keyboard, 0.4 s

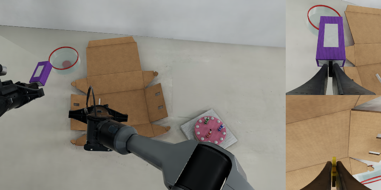R -139 658 332, -19 78 60, -97 -22 -2, 4. L -316 563 362, 23 63 74, 96 -27 -7, 5. Camera 713, 0 86 51, 100 0 0

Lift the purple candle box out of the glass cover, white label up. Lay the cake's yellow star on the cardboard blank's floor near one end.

R> a5 f7 w1 q1 l1 x4 L> x4
